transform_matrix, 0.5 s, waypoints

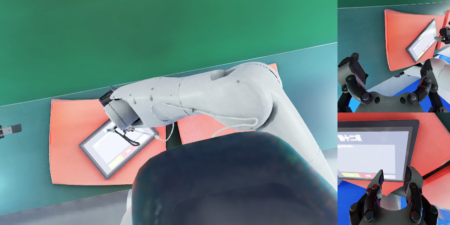R 307 118 63, -4 5 -100, 50 -86 -6, 46. L 349 488 181, 22 -49 -84, -13 -87 47, 119. Camera 188 27 958, 15 -3 -99, -19 -98 0
right matrix: 0.865 0.501 -0.042 0.307 0.502 -0.864 0.046 0.118 -0.014 -0.061 -0.998 0.063; gripper: 0.046
left matrix: 0.965 -0.132 0.225 0.349 -0.005 -0.872 -0.489 0.488 0.261 0.471 -0.843 0.181; gripper: 0.119

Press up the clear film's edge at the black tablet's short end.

right matrix: 0.860 0.509 -0.036 0.311 0.510 -0.859 0.041 0.116 -0.010 -0.054 -0.999 0.056; gripper: 0.044
left matrix: 0.966 -0.130 0.223 0.349 -0.005 -0.872 -0.489 0.489 0.259 0.471 -0.843 0.181; gripper: 0.121
